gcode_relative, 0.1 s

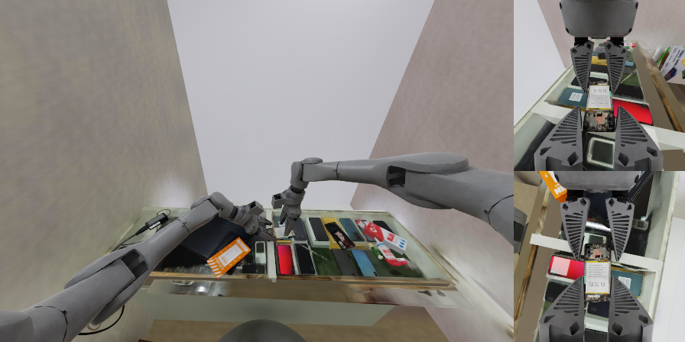R 551 -109 39, -2 14 -99, 98 18 0, 62. L 539 -49 30, 14 -73 -67, -98 -18 0, 83. Base. Camera 47 26 662, 87 0 -50, 0 -100 0

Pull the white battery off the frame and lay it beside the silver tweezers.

T1 G91 G1 X0.0 Y0.0 Z0.0 A0.0 B0.0 C0.0 S62.7
T2 G91 G1 X0.3 Y0.4 Z-0.9 A0.0 B0.0 C0.0 S84.8
